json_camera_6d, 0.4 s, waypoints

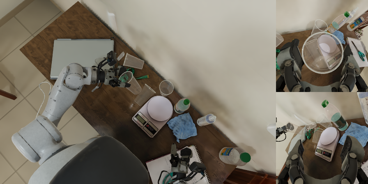R 191 246 1001, 11 -91 40, 74 34 57, 85. L -50 -65 1069, 95 3 32, 20 71 -67, 85. Camera 1251, 0 -24 -97
{"right": {"position": [0.191, 0.246, 1.001], "rotation": [0.659, -0.233, -0.716, 0.744, 0.340, 0.575], "gripper": 0.085}, "left": {"position": [-0.050, -0.065, 1.069], "rotation": [0.249, -0.701, -0.668, 0.201, 0.712, -0.673], "gripper": 0.085}}

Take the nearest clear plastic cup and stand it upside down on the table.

{"right": {"position": [0.171, 0.144, 0.987], "rotation": [0.794, -0.157, -0.588, 0.599, 0.028, 0.801], "gripper": 0.083}, "left": {"position": [-0.017, -0.047, 1.028], "rotation": [-0.017, -0.857, -0.515, -0.019, 0.516, -0.857], "gripper": 0.068}}
